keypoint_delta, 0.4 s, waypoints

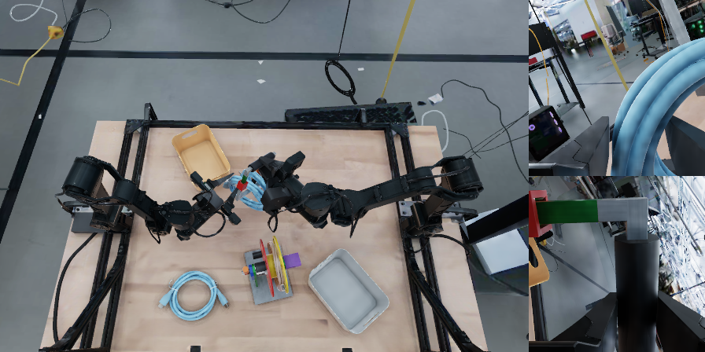R -3 748 381, -70 1 71, 29 -91 30, 20. L -79 857 381, 70 -2 72, 68 34 -65, 32. Camera 1029, 0 91 42, 100 0 0

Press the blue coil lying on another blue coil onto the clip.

R500500500506482506494518494 L485500484503503497497500504
